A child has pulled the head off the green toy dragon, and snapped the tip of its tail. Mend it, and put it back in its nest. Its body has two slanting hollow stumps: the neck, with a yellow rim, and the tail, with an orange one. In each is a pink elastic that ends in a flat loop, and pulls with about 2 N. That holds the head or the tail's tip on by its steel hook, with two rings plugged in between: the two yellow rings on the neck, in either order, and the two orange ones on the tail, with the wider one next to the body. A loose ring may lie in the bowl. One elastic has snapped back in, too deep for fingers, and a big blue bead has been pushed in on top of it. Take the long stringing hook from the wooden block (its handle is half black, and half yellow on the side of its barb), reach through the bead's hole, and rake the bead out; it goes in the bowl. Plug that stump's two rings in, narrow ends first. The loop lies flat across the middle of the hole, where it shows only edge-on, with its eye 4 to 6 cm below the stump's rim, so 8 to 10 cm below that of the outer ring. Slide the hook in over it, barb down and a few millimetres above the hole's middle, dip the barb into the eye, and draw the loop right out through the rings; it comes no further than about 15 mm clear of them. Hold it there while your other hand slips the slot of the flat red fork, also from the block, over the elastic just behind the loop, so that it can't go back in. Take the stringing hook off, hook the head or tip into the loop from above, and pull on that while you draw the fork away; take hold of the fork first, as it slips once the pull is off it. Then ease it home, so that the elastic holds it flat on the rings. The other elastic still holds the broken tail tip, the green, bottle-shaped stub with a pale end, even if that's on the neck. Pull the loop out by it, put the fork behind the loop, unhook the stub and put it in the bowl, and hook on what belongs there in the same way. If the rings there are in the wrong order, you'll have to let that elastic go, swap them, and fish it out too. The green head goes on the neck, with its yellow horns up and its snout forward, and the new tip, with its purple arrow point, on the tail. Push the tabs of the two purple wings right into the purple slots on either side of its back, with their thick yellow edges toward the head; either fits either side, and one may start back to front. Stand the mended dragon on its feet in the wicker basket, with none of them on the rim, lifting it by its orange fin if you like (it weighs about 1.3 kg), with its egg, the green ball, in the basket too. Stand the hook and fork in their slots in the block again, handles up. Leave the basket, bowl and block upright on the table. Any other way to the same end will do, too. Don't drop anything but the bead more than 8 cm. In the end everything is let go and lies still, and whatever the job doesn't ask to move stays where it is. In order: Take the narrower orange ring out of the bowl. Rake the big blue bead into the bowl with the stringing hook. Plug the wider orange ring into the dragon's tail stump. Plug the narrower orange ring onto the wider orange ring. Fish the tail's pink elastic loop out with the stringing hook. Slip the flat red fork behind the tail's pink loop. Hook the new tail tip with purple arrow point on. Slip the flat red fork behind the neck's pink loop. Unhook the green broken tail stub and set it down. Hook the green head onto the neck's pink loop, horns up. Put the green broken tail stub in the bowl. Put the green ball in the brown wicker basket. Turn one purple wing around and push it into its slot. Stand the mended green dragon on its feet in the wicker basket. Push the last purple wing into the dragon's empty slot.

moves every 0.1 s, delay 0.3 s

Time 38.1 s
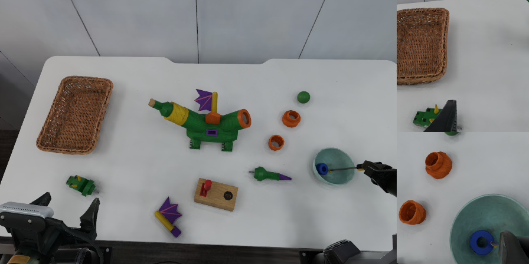C564 R607674312478567571590543487018 L429642282509554584599500489099

R503495502501499496490
R503496502
R502498501
hold
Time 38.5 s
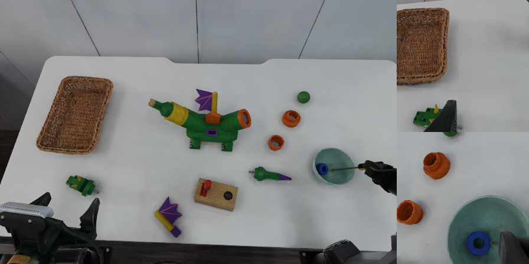C564 R608673312479567571591540489018 L429642282509554584599500489099

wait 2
R502488498
R505477496501500501490
R495467499499497501490
R483463501498494501490
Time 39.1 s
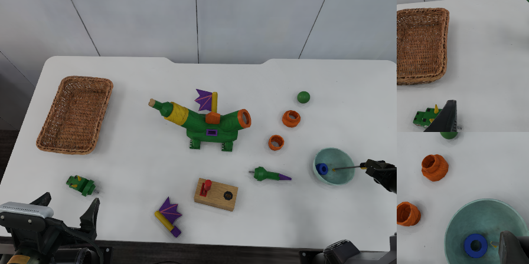C564 R608672313480567571592538489018 L429642282509554584599500489099

R456468506495488497490
R434474509492483494490
R421481505492480493490
R421485500493481492490
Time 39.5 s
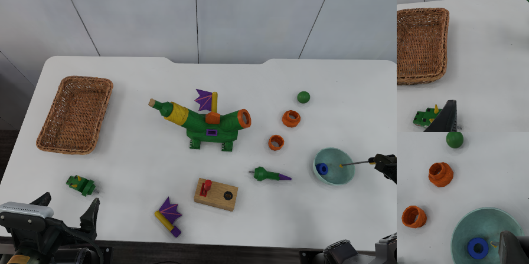C564 R607661313480568570593535493018 L429642282509554584599500489099

R426489494495482492490
R431491490496484492490
R438493487497485493490
R443494486498486494490
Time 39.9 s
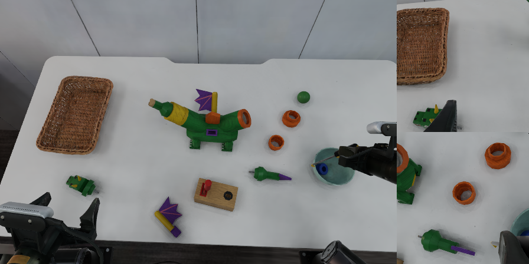C564 R580654314469575558595527516018 L429642282509554584599500489099

R447496486500486495490
R448498488501486495490
R446498489502486495490
R443498490503485496490
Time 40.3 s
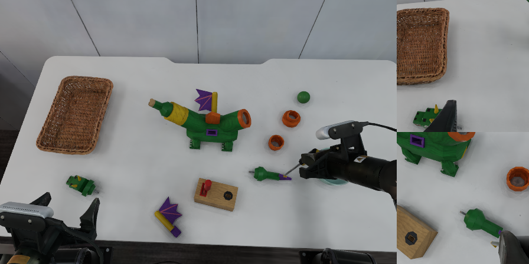C564 R556652309463581546591520537018 L429642282509554584599500489099

R436500489505485496490
R430502487506483496490
R436507488507486497490
R445511490507489499490
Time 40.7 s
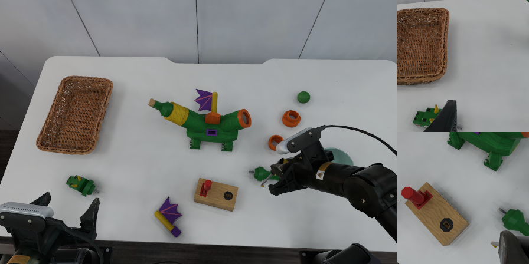C564 R535651301458582539580514558018 L429642282509554584599500489099

R467515496505494500490
R483517501503498501490
R495520503
R497521503
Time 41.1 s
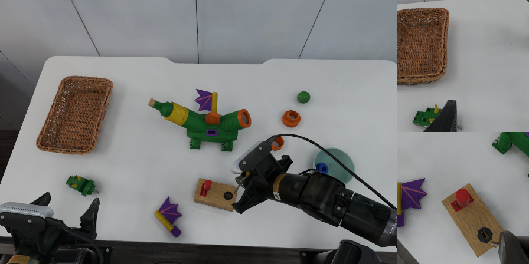C564 R516655296455582536570507571018 L429642282509554584599500489099

R498515503
R498509503
R498504503
R499503503
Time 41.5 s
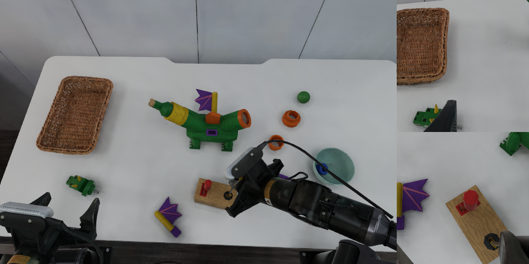C564 R516660296455581537570507571018 L429642282509554584599500489099

R499504503
R499504503
R499503503
R500502502
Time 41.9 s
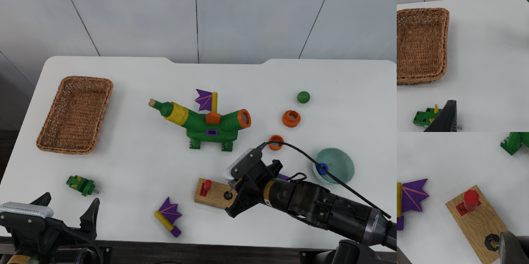C564 R515661296455581537570507571018 L429642282509554584599500489099

hold
hold
hold
hold
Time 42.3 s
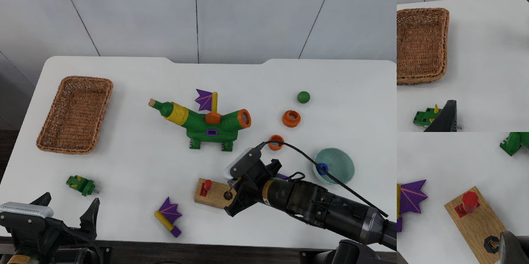C564 R515661297455581537570506571018 L429642282509554584599500489099

R500503500
R500507500500501501490
R500506500
R500503500
hold
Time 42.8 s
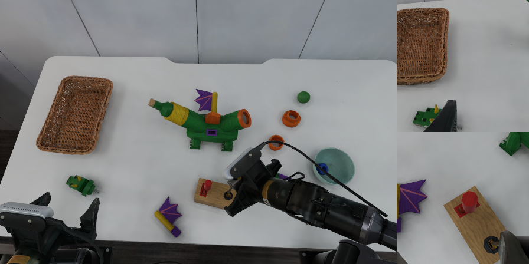C564 R515662297455581537570506571018 L429642282509554584599500489099

hold
R500503500
R500506500
R500507500
